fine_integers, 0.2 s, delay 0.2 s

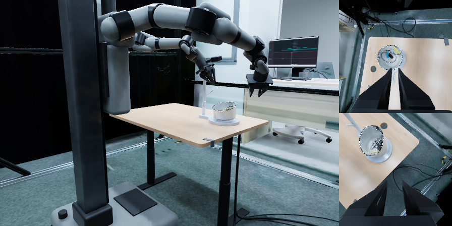R 486 -411 180, 38 37 -85, 70 -71 0, 35. L 477 -178 222, 23 -50 -83, -97 -12 -20, 15. Camera -503 -929 316, 65 73 -21, 75 -67 0
48608,-41095,18018,-26177,-10785,-7582,3517,47681,-17758,22229,20580,-19242,7885,1455

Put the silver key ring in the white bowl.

done
